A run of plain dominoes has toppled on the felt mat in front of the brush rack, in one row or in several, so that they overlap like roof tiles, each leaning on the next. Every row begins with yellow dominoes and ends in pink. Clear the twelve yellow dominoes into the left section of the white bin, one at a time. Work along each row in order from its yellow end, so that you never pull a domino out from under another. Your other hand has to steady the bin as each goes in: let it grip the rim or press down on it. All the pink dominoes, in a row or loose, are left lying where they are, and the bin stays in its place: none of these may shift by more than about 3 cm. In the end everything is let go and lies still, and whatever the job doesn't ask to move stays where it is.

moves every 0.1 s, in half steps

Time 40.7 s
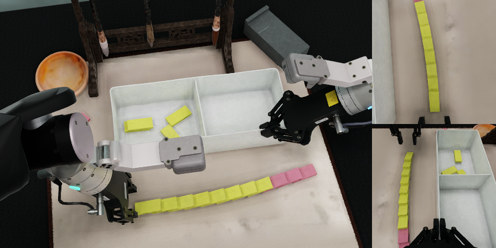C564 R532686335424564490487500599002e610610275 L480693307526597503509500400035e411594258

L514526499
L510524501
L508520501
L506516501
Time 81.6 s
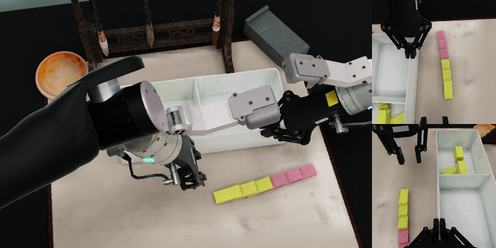C564 R532686335424564490487500599002e610610275 L507681317535593513522505403029e424597266

L510518475497500494500
L512522483497500494500
L510524481497500494500
L509520487
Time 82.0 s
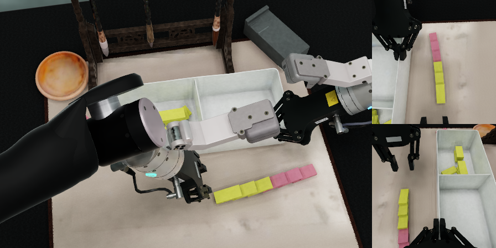C564 R532686335424564490487500599002e610610275 L509685314538592511522503403029e423600264

L507516489496500498500
L507512491496500496500
L505512492
L505514490
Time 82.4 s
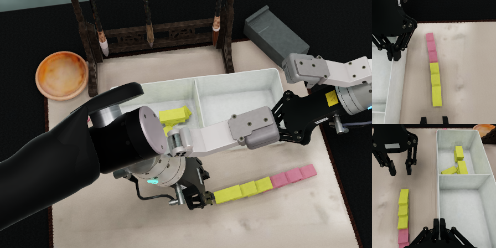C564 R532686335424564490487500599002e610610275 L510688312540591510522501403029e423602264

L505512490498500498500
L505508492
L502504496
hold
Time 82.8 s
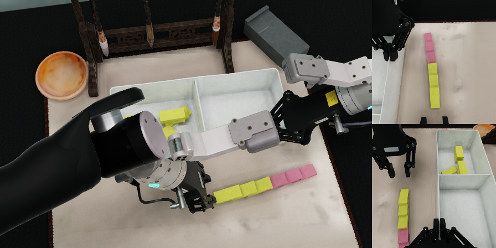C564 R532686335424564490487500599002e610610275 L511689312541591510522500403029e423603264

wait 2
L512518501500500498508
L522530504500500500508
L520530500500502502506
L516524501
